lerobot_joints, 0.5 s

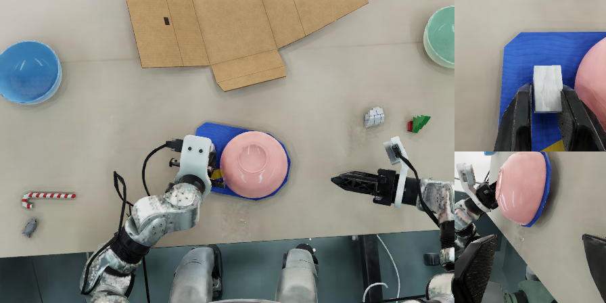R joints -29 -72 26 26 77 60 69, 248 -203 72, 29 88 -37, 18 -43 -88, 71. L joints -33 29 -28 -17 -77 52 54, 323 40 22, 71 -25 -65, -25 -96 10, 18. Camera 140 12 826, 22 -1 -98, -5 -100 0
{"right_j1.pos": -28.6, "right_j2.pos": -71.8, "right_j3.pos": 26.0, "right_j4.pos": 26.2, "right_j5.pos": 77.4, "right_j6.pos": 60.4, "right_j7.pos": 69.1, "right_grip.pos": 86, "left_j1.pos": -33.0, "left_j2.pos": 29.5, "left_j3.pos": -28.0, "left_j4.pos": -17.5, "left_j5.pos": -76.7, "left_j6.pos": 52.2, "left_j7.pos": 53.8, "left_grip.pos": 22}

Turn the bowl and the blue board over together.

{"right_j1.pos": -25.9, "right_j2.pos": -74.7, "right_j3.pos": 23.0, "right_j4.pos": 22.9, "right_j5.pos": 78.1, "right_j6.pos": 56.3, "right_j7.pos": 68.5, "right_grip.pos": 86, "left_j1.pos": -33.2, "left_j2.pos": 36.9, "left_j3.pos": -31.9, "left_j4.pos": -22.3, "left_j5.pos": -72.1, "left_j6.pos": 54.5, "left_j7.pos": 44.0, "left_grip.pos": 0}
